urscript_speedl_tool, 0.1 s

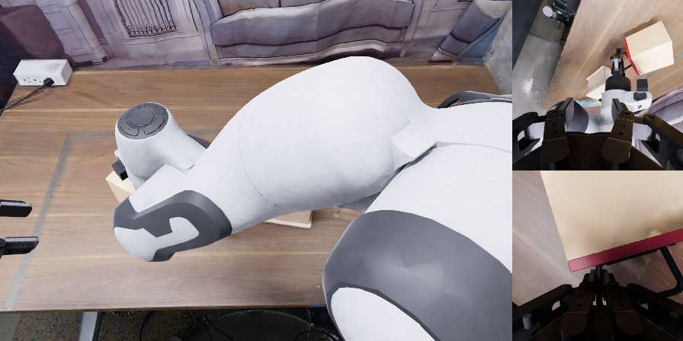R -185 700 368, -10 99 8, 73 1 69, 8. L -305 435 212, 62 71 33, -46 -2 89, 45. Camera 792, 0 82 57, 100 0 0

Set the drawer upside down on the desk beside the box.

speedl(in_tool([-0.017, 0.002, 0.075, 0.00, 0.00, 0.00]), a=5) # right
rq_move(255) # right
speedl(in_tool([0.001, 0.000, -0.004, 0.00, -0.03, 0.02]), a=5) # left
rq_move(120) # left
